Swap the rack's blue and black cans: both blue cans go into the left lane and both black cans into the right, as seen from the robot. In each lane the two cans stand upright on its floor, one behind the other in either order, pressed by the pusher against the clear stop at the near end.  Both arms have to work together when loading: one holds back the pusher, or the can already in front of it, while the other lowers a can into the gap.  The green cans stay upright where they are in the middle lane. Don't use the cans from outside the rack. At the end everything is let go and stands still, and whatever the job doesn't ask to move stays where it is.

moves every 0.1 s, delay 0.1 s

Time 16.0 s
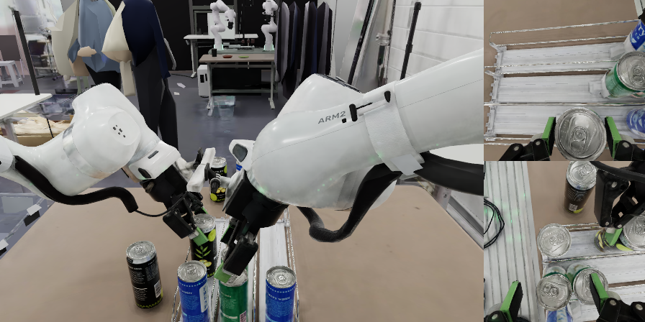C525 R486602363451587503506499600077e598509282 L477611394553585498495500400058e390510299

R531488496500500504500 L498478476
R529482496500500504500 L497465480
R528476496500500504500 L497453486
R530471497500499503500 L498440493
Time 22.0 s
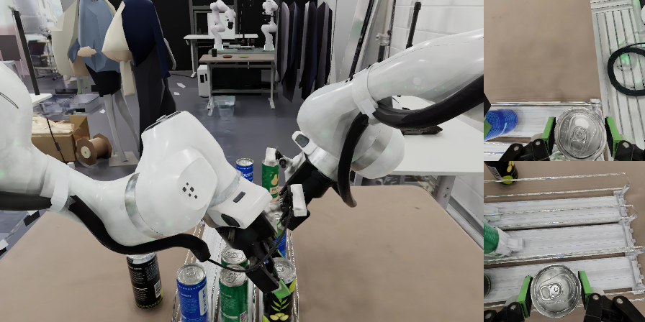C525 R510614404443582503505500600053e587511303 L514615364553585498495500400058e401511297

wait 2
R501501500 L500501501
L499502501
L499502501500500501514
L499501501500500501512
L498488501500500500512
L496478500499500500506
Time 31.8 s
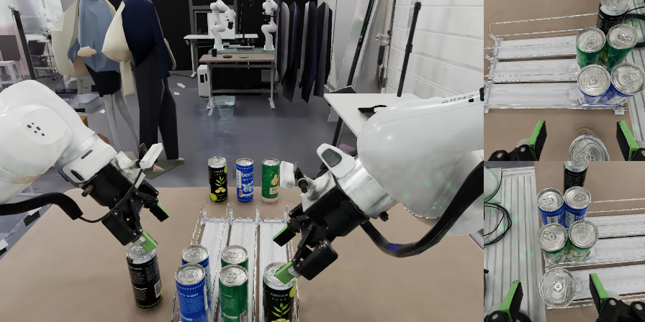C525 R508601361433574503505500600077e618514272 L457604383559581498496500400081e370512283

L485502494500500504500
L489503495499501504500
L491502496499501503500
L491502497500500503500
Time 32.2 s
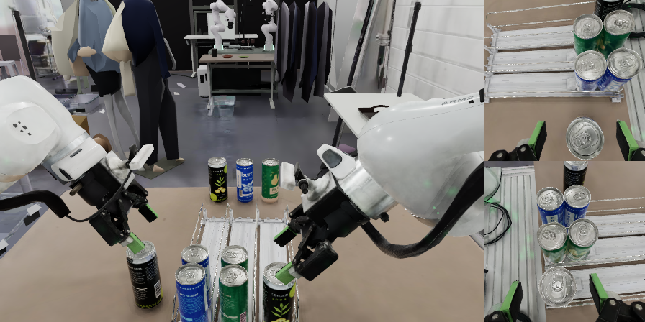C525 R508602361433574503505500600077e618514272 L452604382556583498495500400081e368513281

L492502497
L493502495500500502500
L491503496499500503500
Re496500496 L494502496
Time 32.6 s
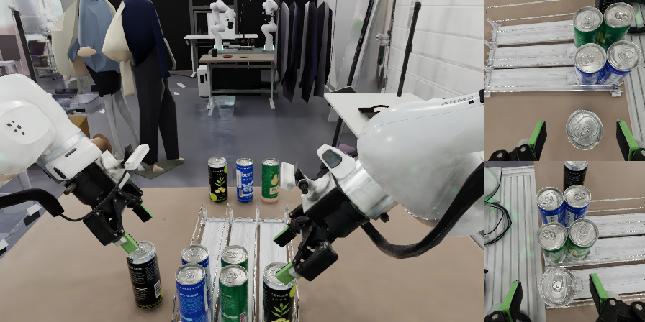C525 R508602361433574503505500600077e618514272 L449604382554584498496501400081e368513279

Re496500496 L497501497
L499502497
L499502496
L499502496
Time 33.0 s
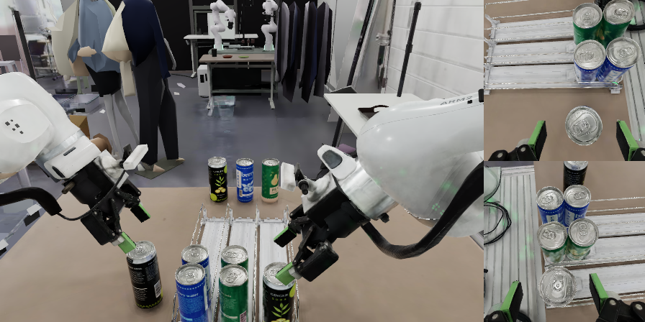C525 R508602361433574503505500600077e617514271 L448604382553585498496500400081e368513279

L499502497
L499501498
hold
hold
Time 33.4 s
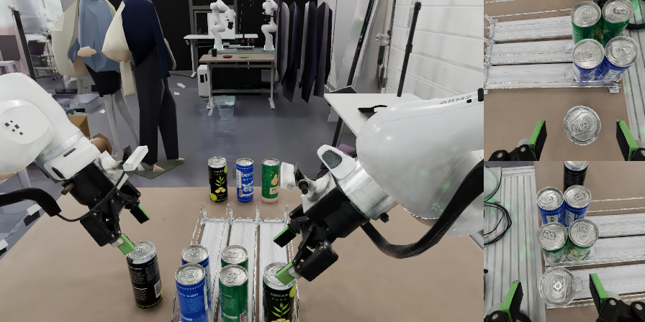C525 R508602361433574503505500600077e617514271 L448605381553585498496500400081e368513279

hold
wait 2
L501505500
L502510499
L502522500
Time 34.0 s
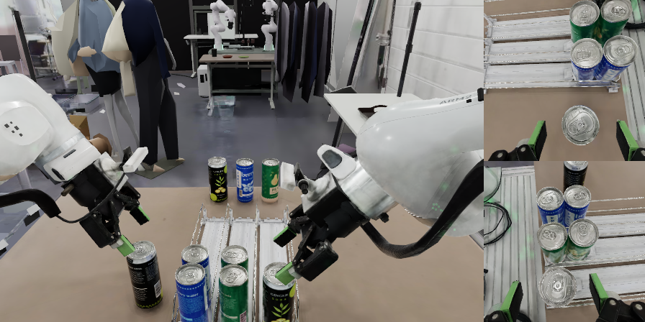C525 R508602361433574503505500600077e617514271 L448606381552585497496500400081e368513279

L503531501
L502529502500500499487
L502520502501500499487
L501508502501500499460
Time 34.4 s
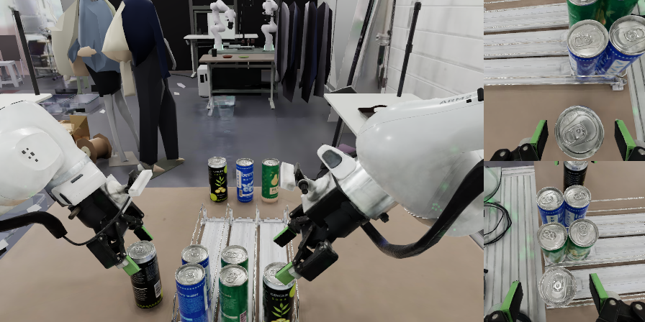C525 R508602361433574503505500600077e617514271 L448617380552585497496500400073e371512283

L500505501500500499460
L501500501500500499460
L502498501500500500460
L502490501500500500460
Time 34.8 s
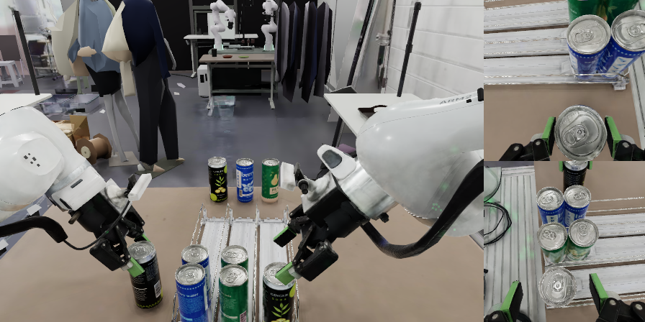C525 R508602361433574503505500600077e617514271 L448618380552585498496500400058e371512284

L501482501500500500460
L503464501
L504453500
L512445500
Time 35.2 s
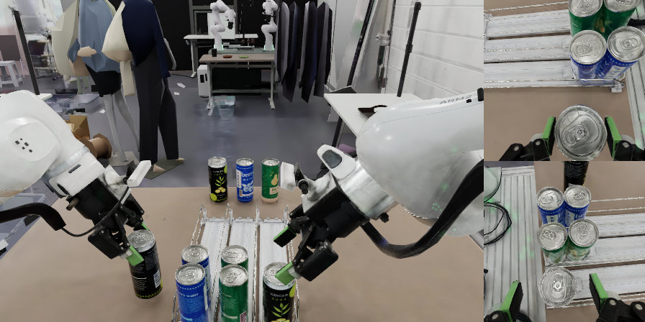C525 R508602361433574503505500600077e617514271 L449608381553585498496500400058e369512280

L516446500
L520446500
L519445500
L512463500
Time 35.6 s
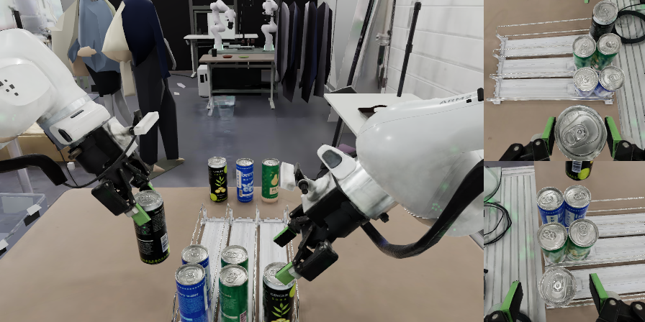C525 R508602361433574503505500600077e617514271 L456586380552585498496500400058e367513276

L506482500
L502498501
L502497501
L502497501
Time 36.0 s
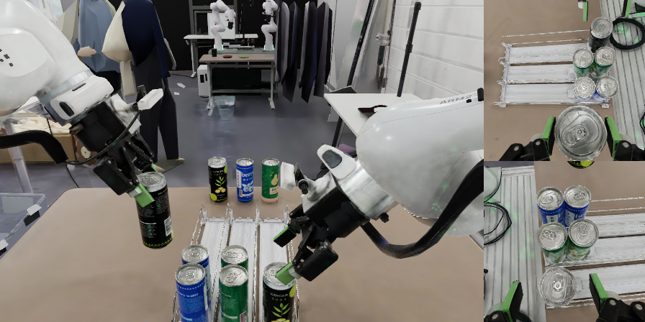C525 R508602361433574503505500600077e617514271 L458579380552585498496500400058e368513276

L502498501
L502498501
L502498501
L501498501
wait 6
R499504500 L500500499
R499509501 L500500498
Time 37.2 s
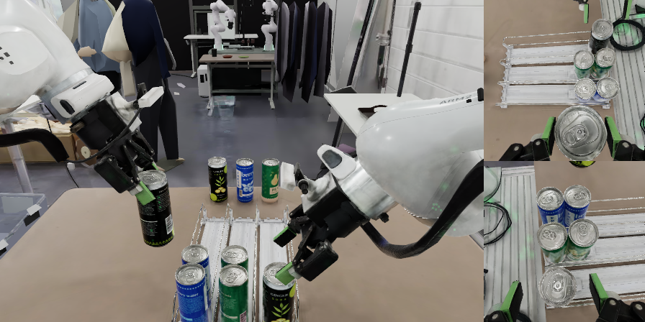C525 R508602361433574503505500600077e616514272 L458578380552585498496500400058e367513276

R499522501 L500500491
R499531501 L499500485
R499529500501500500490 L504500482
R499519501501500500490 L507501484
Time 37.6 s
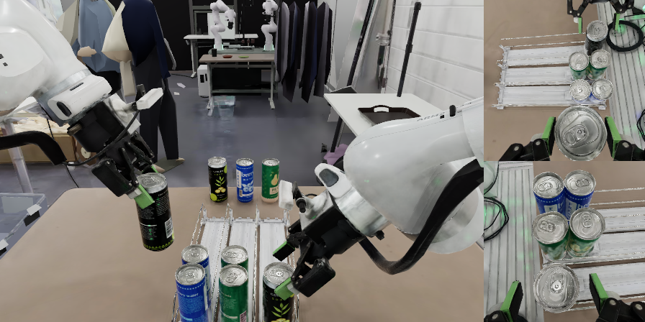C525 R508611362434575503505500600076e614512276 L459578376553585497495500400058e366514274

R500507500500500501460 L519502485
R501504500500500501460 L528501483
R500501500500500500460 L530500484
R500497502500501500460 L528501488
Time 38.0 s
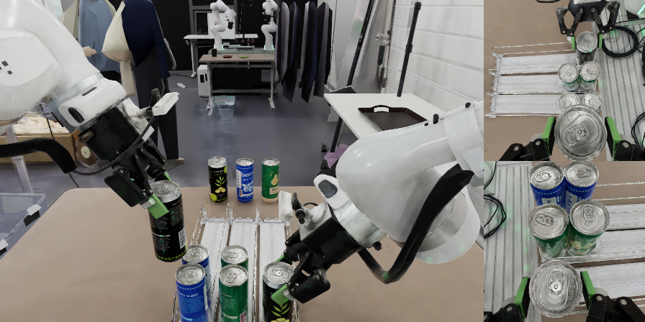C525 R508615362433574503504500600058e612511279 L467578369553585497495500400058e366514273

R500494505500501500460 L528501490
R501494518500500500460 L533500493
R502495531 L535500497
R502498536 L532500500
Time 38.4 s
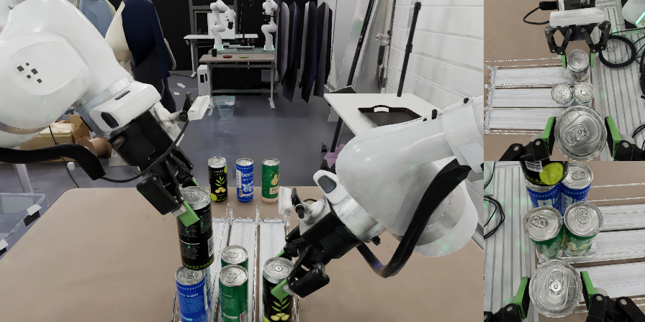C525 R508614365433574503505501600058e611511281 L480578365553585498495500400058e369513275

R501499536 L532500499
R501498535 L533499499
R502497539 L535500499
R501497529 L526500500
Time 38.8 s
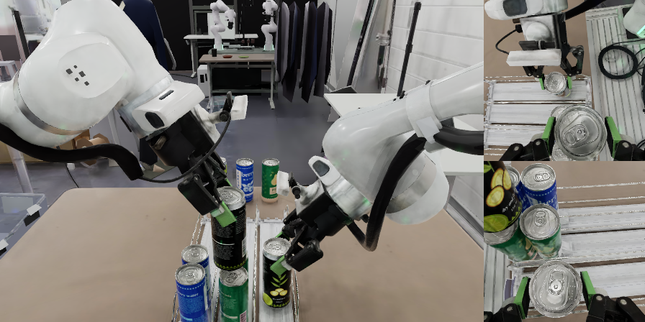C525 R509614380433575502504501600058e603510289 L494578365552585497495500400058e377511281

R501497528 L525500500
R502497531 L528499499
R502497537 L533501499
R501498532 L528508500
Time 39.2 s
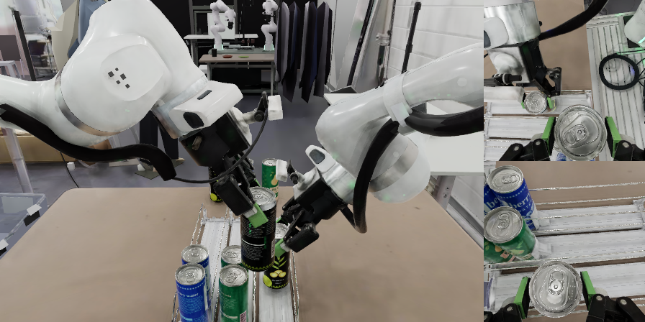C525 R509614391433574502504501600058e596510296 L506579364552585497495500400058e384510286

R501498525 L520512501
R501497515 L512524499
R501497508 L506532500
R500497503 L501533501
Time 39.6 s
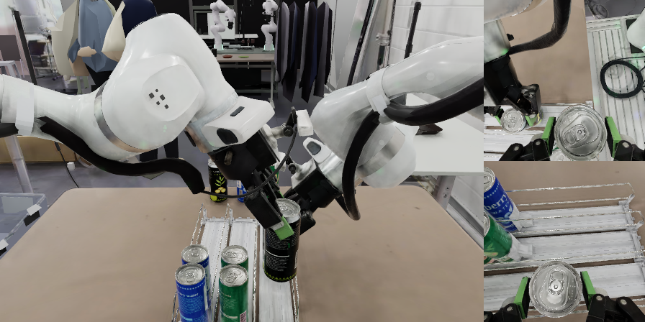C525 R510614400433575502504501600058e590510301 L514586364552585497496500400058e391509290

R500497503 L500531501
R500497503 L501531499
R500497503 L499533500
R500497503 L500532501
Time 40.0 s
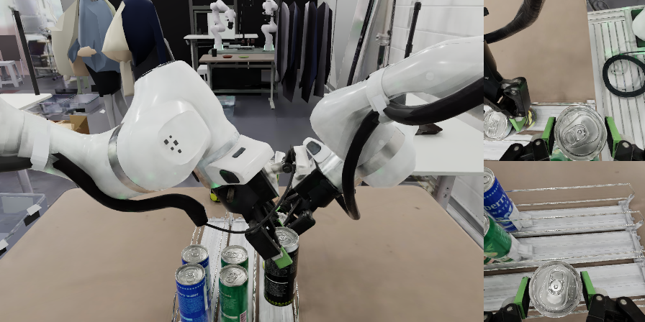C525 R510614400433575502504501600058e590510301 L514600364552585497496500400058e395510293

R500497502 L500532501
R500498501 L500530500
L500521500
L500511500
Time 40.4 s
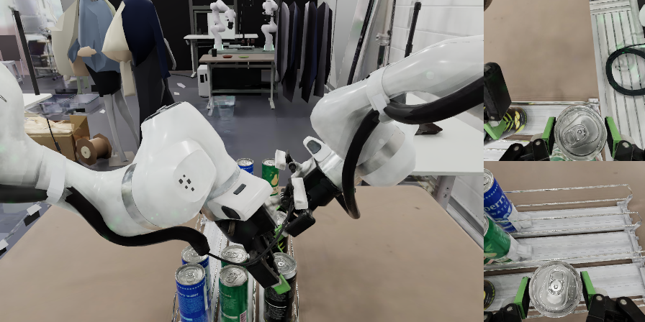C525 R510613400433574503504501600058e590510301 L514613364552585498496500400058e399511296

L499505500
L499504500
L500500500500500500514
L499499500500500500512
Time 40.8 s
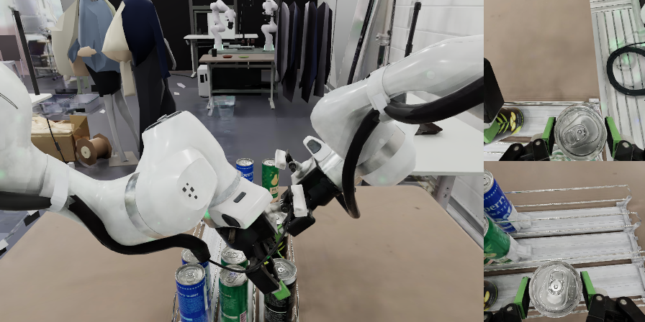C525 R510613400433574503505500600058e590510301 L514615364552585498496500400058e400511297

R500500499 L497488500500500500512
R500500497 L495480500500500500506
R500500483 L482476500500500500511
R499500470 L472480501500500501511
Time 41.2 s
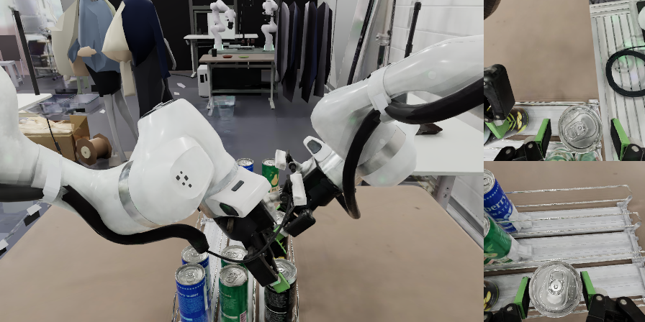C525 R510613399433574503505500600058e591510300 L513609364553585498496500400072e397510295

R499500461 L466483501500500501508
R500500473 L477487500
R500502479 L479490500
R499504480 L478491500
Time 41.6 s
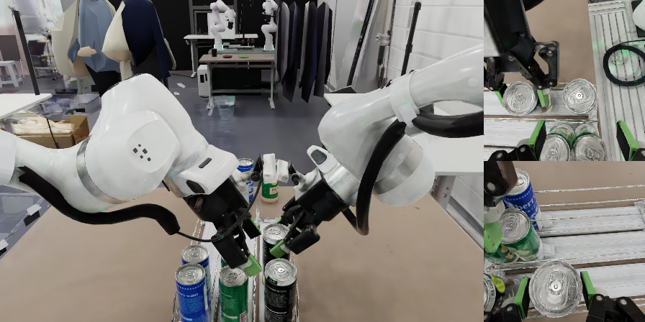C525 R509613387433574503505500600058e599509293 L503602365553585498496500400081e387510289

R499505482 L472486500
R500503489 L470484500
R501501498500500500514 L472486500
R501500499500500500508 L472486501
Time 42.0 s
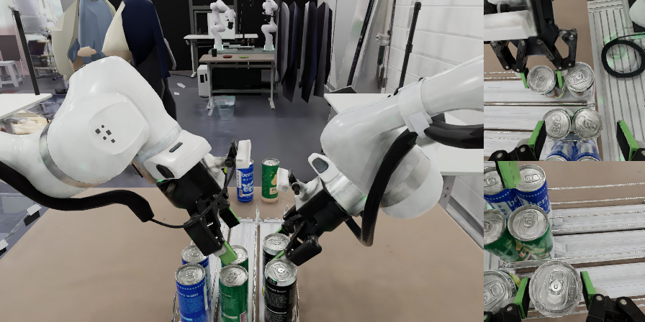C525 R509614381433574503505500600058e602510290 L492595365553585498496500400081e380510283

R505496499500500500508 L477488500
R508493499 L482490500
R521479497500500499515 L480484500
R530466496500500499515 L473475501
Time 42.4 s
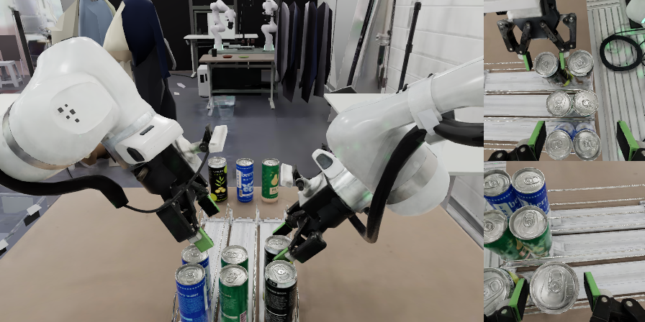C525 R511611382433574504505499600067e605510287 L484589366553585498496500400081e373512278

R533462495499499499513 L470472500
R529470494 L475477499
R516487497 L487489501
R508494498 L493495501
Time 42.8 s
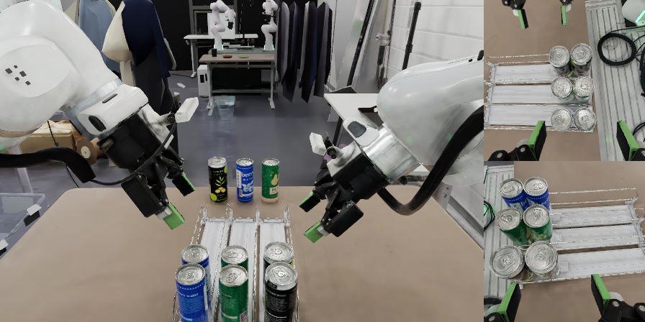C525 R523596381432574504505499600081e614512277 L474578366553584498496500400081e368514272

R503501497 L497501500
R502503498 L498502500
R501502498 L498502500
R501503498 L498502500
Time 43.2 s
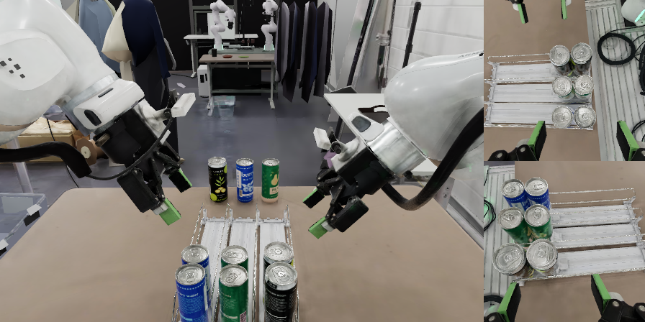C525 R524595381433574504505499600081e615513275 L473578366553585497495500400081e367514272

R501503498 L498501500
R501503498
R501502499
hold
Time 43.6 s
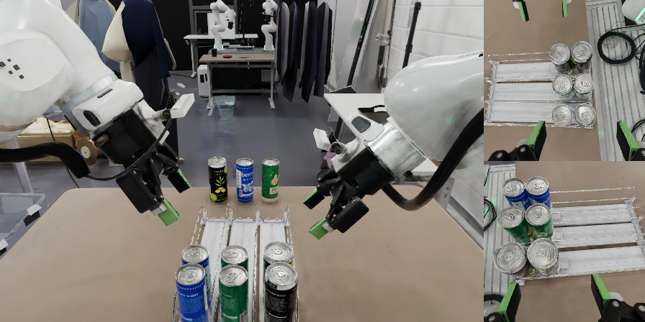C525 R524595380433574503505500600081e615513275 L473578366553585498496500400081e367514271

hold
hold
hold
hold
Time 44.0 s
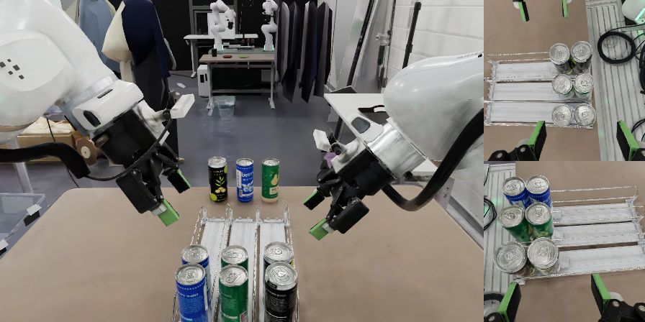C525 R524595380433574503504500600081e615513275 L473578366553585498496500400081e367514271

hold
hold
hold
hold
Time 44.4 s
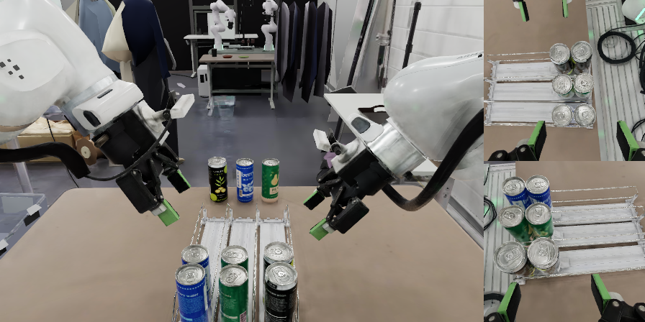C525 R524595380433574503504500600081e615513275 L473578366553585498496500400081e367514271

hold
hold
hold
hold
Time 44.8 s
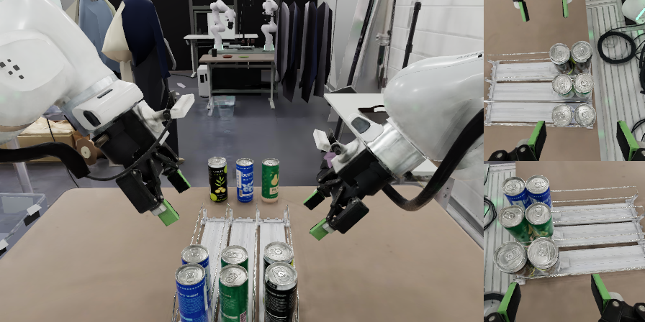C525 R524595380433574503504500600081e615513275 L473578366553585498496500400081e367514271

done
